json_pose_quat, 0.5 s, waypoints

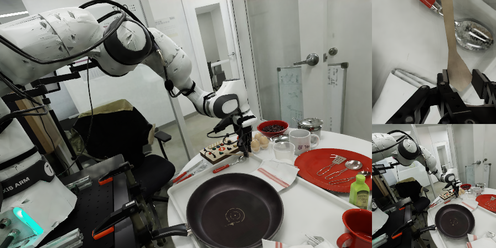R 691 135 70, 1 0 -100, 85 53 1, 37. Camera 259 -473 548, 28 90 -34, 89 -38 -27
{"arm": {"position": [0.691, 0.135, 0.070], "rotation": [0.004, 0.485, 0.874, 0.004], "gripper": 0.037}}

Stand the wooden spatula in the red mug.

{"arm": {"position": [0.683, 0.135, 0.072], "rotation": [-0.002, 0.487, 0.873, 0.002], "gripper": 0.000}}
